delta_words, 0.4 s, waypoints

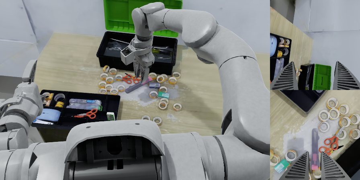R 23 848 804, -4 100 4, -56 -5 83, 34. L -326 626 586, -10 36 93, -5 -93 35, 119. Camera 903, 0 76 65, 100 0 0

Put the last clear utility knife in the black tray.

R left 2 down 34 tipnear 1 tipleft 1 open 1
